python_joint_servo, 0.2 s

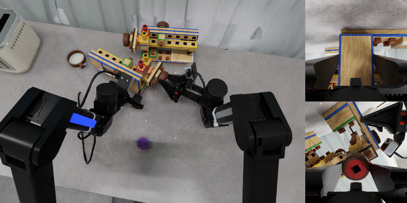R joints 11 144 67 75 -55 28, 476 -18 127, 41 91 -2, -77 36 53, 51. L joints -15 125 48 47 8 6, 460 103 63, 76 -35 -54, 42 91 0, 63. Camera 134 1 757, 37 3 -93, 8 -100 0
right.servo_j([0.194, 2.518, 1.170, 1.310, -0.961, 0.488])
right.gripper.move(0.051)
left.servo_j([-0.266, 2.179, 0.831, 0.818, 0.135, 0.105])
left.gripper.move(0.063)

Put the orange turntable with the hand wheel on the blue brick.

right.servo_j([0.195, 2.519, 1.170, 1.314, -0.961, 0.491])
right.gripper.move(0.011)
left.servo_j([-0.270, 2.186, 0.830, 0.798, 0.144, 0.112])
left.gripper.move(0.022)
